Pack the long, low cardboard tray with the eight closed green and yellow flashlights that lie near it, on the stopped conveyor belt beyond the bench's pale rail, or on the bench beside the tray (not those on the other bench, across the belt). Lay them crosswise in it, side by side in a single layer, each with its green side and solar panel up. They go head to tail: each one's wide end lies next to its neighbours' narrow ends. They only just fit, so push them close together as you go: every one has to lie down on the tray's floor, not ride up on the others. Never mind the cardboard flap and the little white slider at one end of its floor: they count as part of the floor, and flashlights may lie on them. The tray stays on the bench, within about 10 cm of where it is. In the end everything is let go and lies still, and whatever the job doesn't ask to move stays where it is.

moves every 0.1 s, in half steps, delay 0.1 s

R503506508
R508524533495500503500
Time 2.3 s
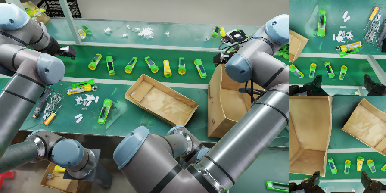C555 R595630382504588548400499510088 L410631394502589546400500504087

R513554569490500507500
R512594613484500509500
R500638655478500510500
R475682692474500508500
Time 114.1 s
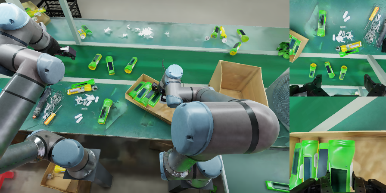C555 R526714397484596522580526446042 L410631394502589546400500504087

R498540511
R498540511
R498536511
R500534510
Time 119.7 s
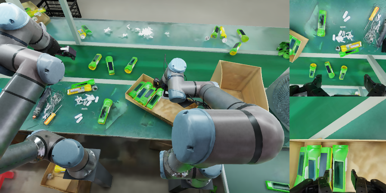C555 R529705399484596522580526446049 L410631394502589546400500504087

R507466495
R505478497
R502486499
R503492501
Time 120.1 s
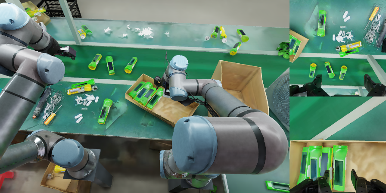C555 R530701398484596522580526446049 L410631394502589546400500504087

R501496502
hold
hold
hold
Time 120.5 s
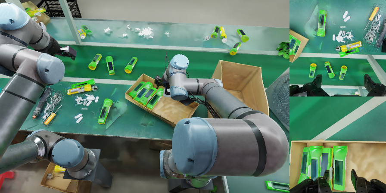C555 R530700398484596522580526446049 L410631394502589546400500504087

hold
R511476512504500499500
R541402542513500498500
R589294570528502495500
R585304563528502495500
R626206559540504492500
R598266537533504492500
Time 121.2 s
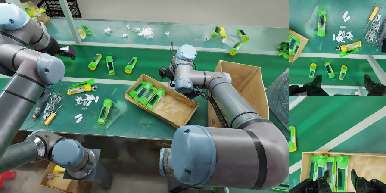C555 R537683405485594530580529448049 L410631394502589546400500504087

R628180509543504485500
R599250495533504487500
R572312489525502490500
R584254452530504484500
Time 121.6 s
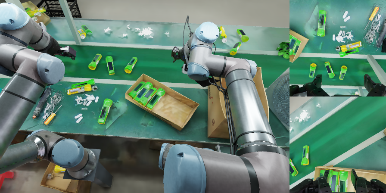C555 R551650408490589545581534451049 L410631394502589546400500504087

R563310457524504486500
R573244416532506480500
R554300426525504483500
R548284401528506481500
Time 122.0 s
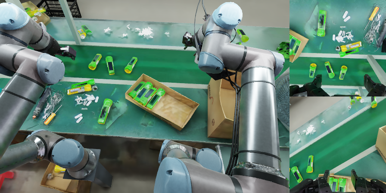C555 R560624403496584555582534454049 L410631394502589546400500504087

R534318406524504481500
R522366426517504486500
R512414448510502490500
R506454469507502495500
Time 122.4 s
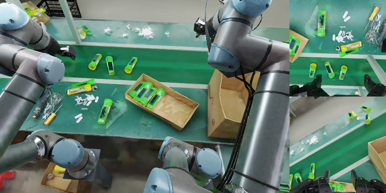C555 R565602393503578563583533456049 L410631394502589546400500504087

R501478484
R500490493
R499496496
hold
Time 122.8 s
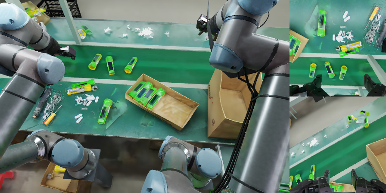C555 R565598390504576564584532456049 L410631394502589546400500504087

hold
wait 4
L509508513
L529528548494504502500
L561564599489508502500
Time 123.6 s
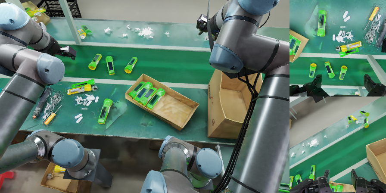C555 R565598390504576564584532456049 L410632394502589546400500505087

L596612650481512504500
L629660690476516504500
L608638656481512504500
L621676664478514503500
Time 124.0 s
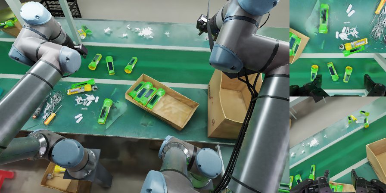C555 R565598390504576564584532456049 L420643410503592539400499509087

L626704658476514504500
L601668622481512504500
L601686615481512504500
L590680596482512503500
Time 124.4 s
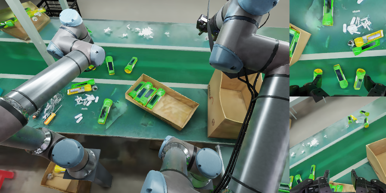C555 R565598390504576564584532456049 L434664428503595531401499514087

L577656576485510503500
L555614552489506502500
L533572531494504502500
L519538516
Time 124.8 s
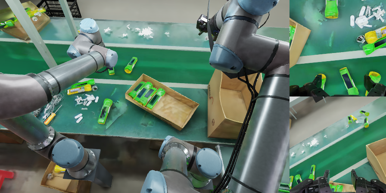C555 R565598390504576564584532456049 L443682438503597524402499518087

L508518509
L505508504
L504502502
hold
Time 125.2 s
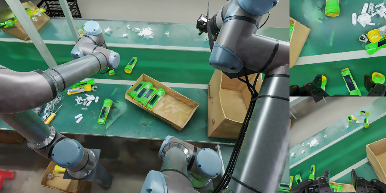C555 R565598390504576564584532456049 L444686439503597523402498518087

hold
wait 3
L504502509
L520506532496502501500
L544516567491506501500
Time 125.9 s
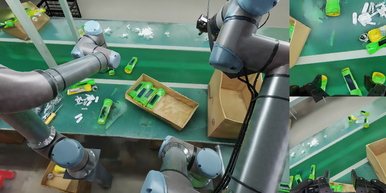C555 R565598390504576564584532456049 L445686439503597524402498519087

L573532605485508503500
L598552639481512504500
L618578664477514506500
L632604676475516505500
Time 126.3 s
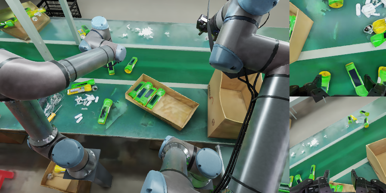C555 R565598390504576564584532456049 L453689451503598519402499522087

L634628677475516505500
L602606634479512505500
L596616621481512504500
L585618602481510504500
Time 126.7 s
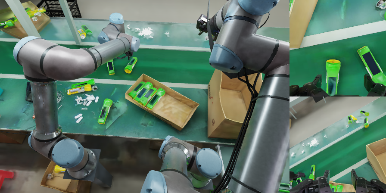C555 R565598390504576564584532456049 L468701471501600509404499528087

L576616589482510503500
L562598569485508503500
L541570545489504502500
L523544526494502502500
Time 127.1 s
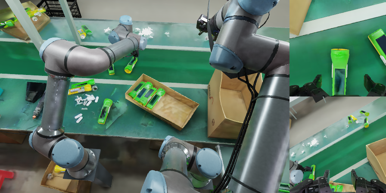C555 R565598390504576564584532456049 L477714482501600502405500532087

L511526512
L505514507
L501508502
L500504500
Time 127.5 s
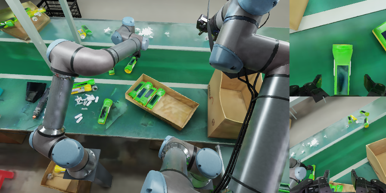C555 R565598390504576564584532456049 L479718484500600500405500532087

hold
hold
hold
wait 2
L500512500500500500475
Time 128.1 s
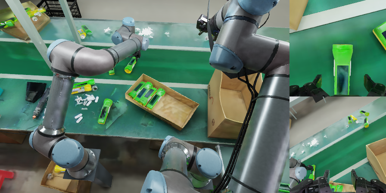C555 R565598390504576564584532456049 L479718484500600500405500532087

L497522499500500500475
L497530499500500500475
L497536499
L497538499500500500489
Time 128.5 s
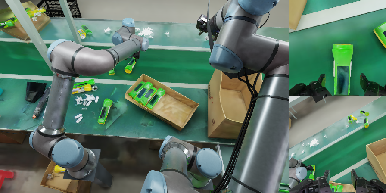C555 R565598390504576564584532456049 L479720484500600500405500532068

L497536499
L496534501
L496530501
L496528501
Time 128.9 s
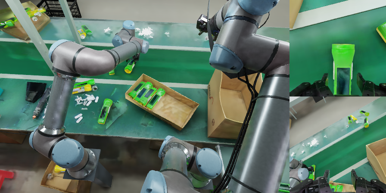C555 R565598390504576564584532456049 L479724484500600500405500532063

L497526499
L497524499
L497522499
L497520499
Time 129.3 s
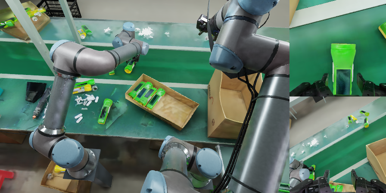C555 R565598390504576564584532456049 L479727484500600500405500532063

L497518499
L497516499
L498514501
L498514501
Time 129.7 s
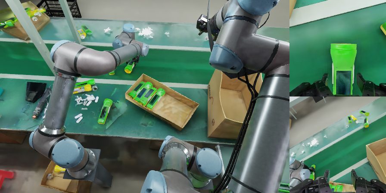C555 R565598390504576564584532456049 L479729484500600500405500532063

L498514501
L497512499
L497512499
L497512499
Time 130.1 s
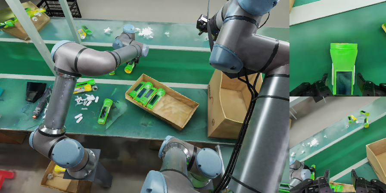C555 R565598390504576564584532456049 L479730484500600500405500532063

L497510499
L497510499
L498510501
L498510501
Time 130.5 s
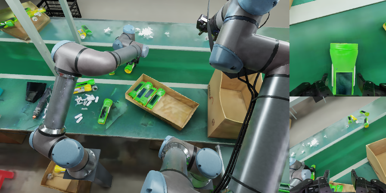C555 R565598390504576564584532456049 L479731484500600500405500532063

L498510501
L498510501
L497510499
L497508499
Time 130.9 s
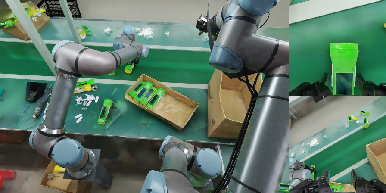C555 R565598390504576564584532456049 L479732484500600500405500532063

L497506499
L497506499
L497504499
hold
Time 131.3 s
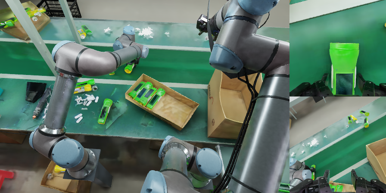C555 R565598390504576564584532456049 L479733484500600500405500532063

hold
hold
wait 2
L501500502500500500460
L501500502500500500460
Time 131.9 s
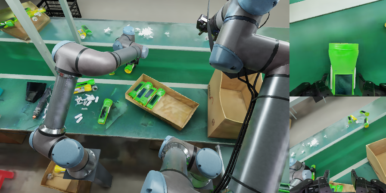C555 R565598390504576564584532456049 L478733484500600500405500532063

L501500502500500500460
hold
L501496502500500500460
L500498500500500500460
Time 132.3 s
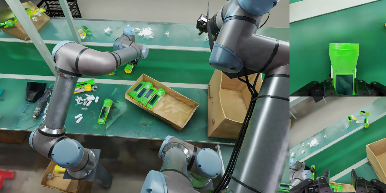C555 R565598390504576564584532456049 L478733484500600500405500532040

L500498500500500500460
L500498500500500500460
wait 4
L500488500
L500476500
L500472500
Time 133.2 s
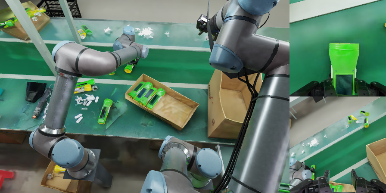C555 R565598390504576564584532456049 L478733484500600499405500532040

L501460502
L501456502
L500460500
L502456499
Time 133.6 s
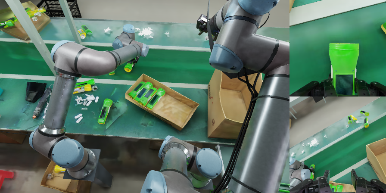C555 R565598390504576564584532456049 L478729484500600499405500532040

L503454498
L503460498
L504458495
L505456494
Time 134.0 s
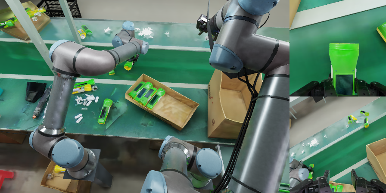C555 R565598390504576564584532456049 L478725484500600499405500532040

L507460493
L508458490
L508456490
L508462490
